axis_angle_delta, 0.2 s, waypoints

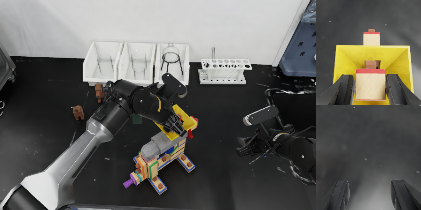R 369 -225 207, 64 19 -74, 44 -88 16, 40. L 391 1 249, 38 -44 -81, -77 -64 -1, 31. Camera -1 24 766, 65 3 -76, 5 -100 0

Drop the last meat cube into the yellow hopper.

right position: 0.1 0.1 0.2; rotation: 0.49 -0.81 -0.33 0.7; gripper: 3.9
left position: -0.2 -0.4 -1.2; rotation: 0.70 0.71 -0.10 1.3; gripper: 0.0
